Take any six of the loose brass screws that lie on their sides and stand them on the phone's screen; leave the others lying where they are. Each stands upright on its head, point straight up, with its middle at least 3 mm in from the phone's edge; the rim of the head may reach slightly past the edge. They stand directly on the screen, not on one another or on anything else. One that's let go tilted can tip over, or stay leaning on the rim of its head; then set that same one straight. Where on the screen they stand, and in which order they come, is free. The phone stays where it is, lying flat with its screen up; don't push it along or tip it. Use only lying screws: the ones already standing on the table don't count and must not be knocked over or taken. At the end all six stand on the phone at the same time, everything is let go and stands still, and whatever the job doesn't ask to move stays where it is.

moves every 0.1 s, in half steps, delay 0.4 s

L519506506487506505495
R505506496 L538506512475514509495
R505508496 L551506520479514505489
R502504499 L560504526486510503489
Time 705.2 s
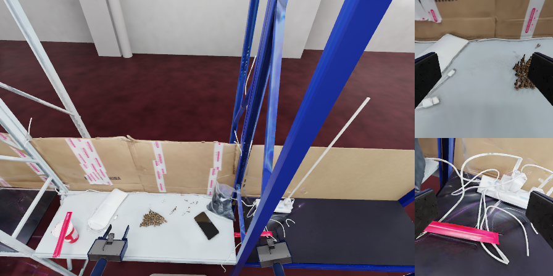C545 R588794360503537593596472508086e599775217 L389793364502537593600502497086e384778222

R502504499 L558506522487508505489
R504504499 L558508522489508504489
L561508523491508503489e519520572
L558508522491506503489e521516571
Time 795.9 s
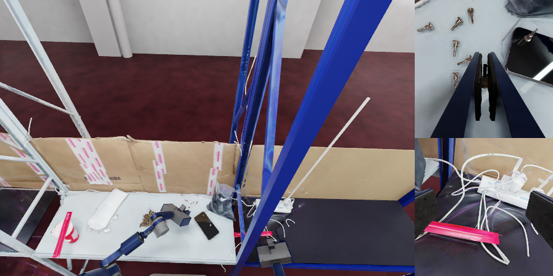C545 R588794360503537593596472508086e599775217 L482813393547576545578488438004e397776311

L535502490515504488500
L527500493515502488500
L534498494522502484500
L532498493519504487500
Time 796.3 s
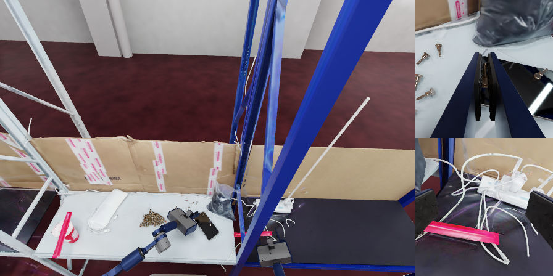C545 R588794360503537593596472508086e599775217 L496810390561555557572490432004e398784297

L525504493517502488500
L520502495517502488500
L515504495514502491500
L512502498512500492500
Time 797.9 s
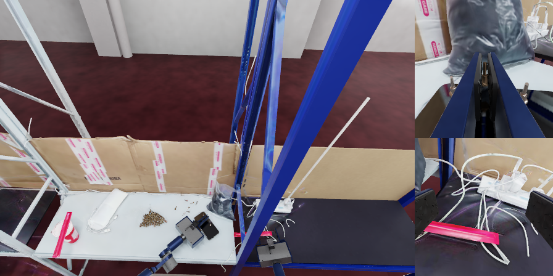C545 R588794360503537593596472508086e599775217 L509813388573510567568499426004e411788278

L500510500
L498510501501502502500
L500510500
L500512500
L500506500
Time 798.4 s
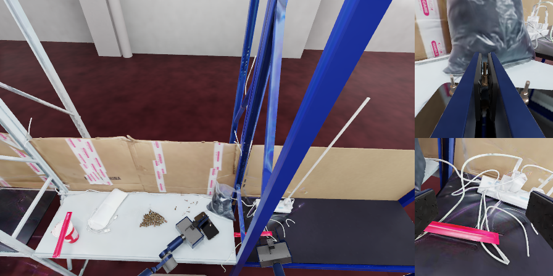C545 R588794360503537593596472508086e599775217 L509814388573510567568499426004e412788278

hold
hold
hold
hold
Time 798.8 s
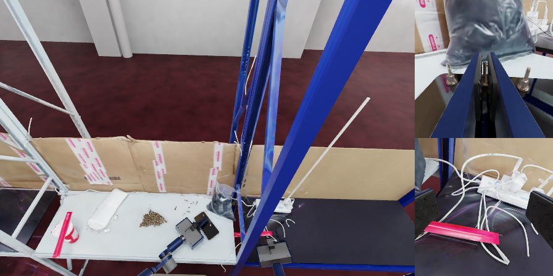C545 R588794360503537593596472508086e599775217 L509817387574511567567500426004e411788279

L500500500500500500514
L500500500500500500512
hold
hold
hold
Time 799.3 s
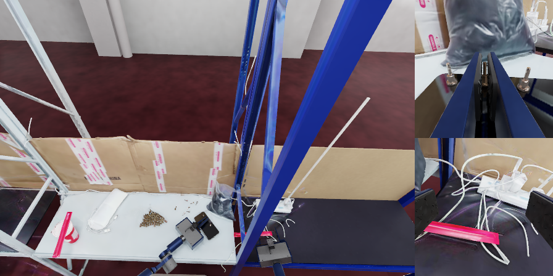C545 R588794360503537593596472508086e599775217 L509817387574511567567500426008e411788279

hold
L487484488
L472466474
L473476484486498507500
L483490500471496514500
L478496510469494515500
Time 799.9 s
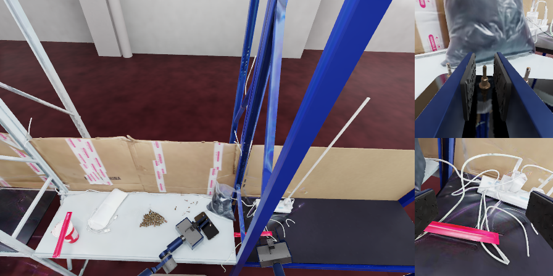C545 R588794360503537593596472508086e599775217 L508816387574511567567500426016e410788278

L467496516469492515500
L459496521468492517500
L454498525468492517500
L449498530470492517500
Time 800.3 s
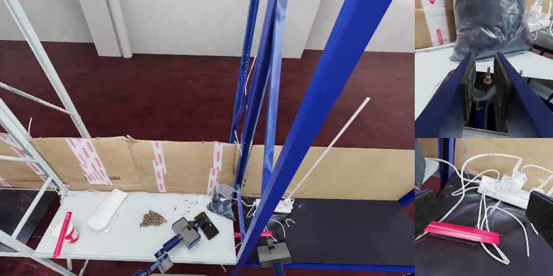C545 R588794360503537593596472508086e599775217 L503812385571525566569494428016e403789278

L443502532470490517500
L442500533472488516500
L440502536472488516500
L467500522484494508500
